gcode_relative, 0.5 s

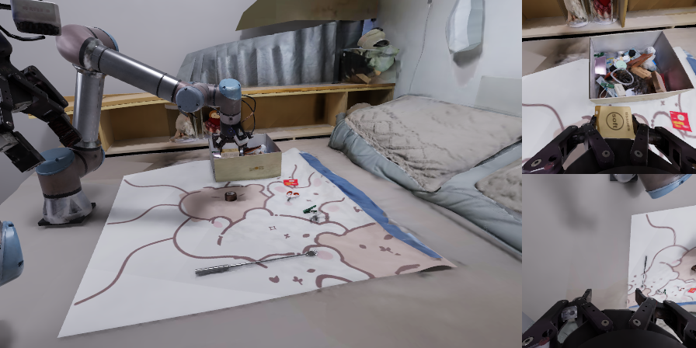R 379 -371 421, 48 0 -88, 1 100 0, 88. L 599 451 166, -2 45 -89, 100 2 -1, 69. Camera 570 -731 522, 12 93 -36, 99 -13 0

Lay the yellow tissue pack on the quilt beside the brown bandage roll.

T1 G91 G1 X0.0 Y0.0 Z0.0 A0.0 B0.0 C0.0 S87.6
T2 G91 G1 X0.6 Y1.3 Z0.5 A-0.1 B0.1 C0.1 S29.5
